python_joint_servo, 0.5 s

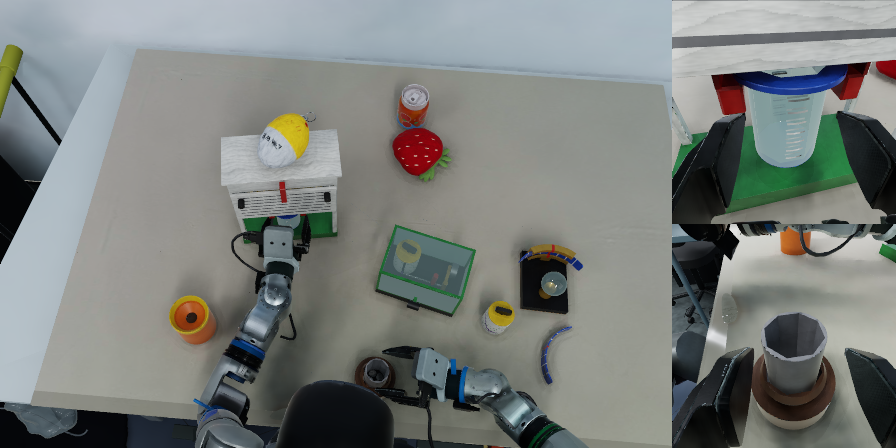R joints -18 -74 48 -22 46 -11 39, 177 -62 69, 16 93 -33, 99 -17 0, 62. L joints -30 27 -13 11 -27 13 22, 445 128 79, 99 -2 -14, -2 -100 1, 58. Camera -34 12 1058, 44 3 -90, 7 -100 1
right.servo_j([-0.319, -1.289, 0.830, -0.382, 0.796, -0.191, 0.681])
right.gripper.move(0.062)
left.servo_j([-0.523, 0.469, -0.233, 0.187, -0.466, 0.219, 0.389])
left.gripper.move(0.058)

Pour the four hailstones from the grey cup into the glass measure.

right.servo_j([-0.336, -1.250, 0.852, -0.395, 0.767, -0.145, 0.651])
right.gripper.move(0.031)
left.servo_j([-0.564, 0.462, -0.229, 0.284, -0.459, 0.181, 0.355])
left.gripper.move(0.036)
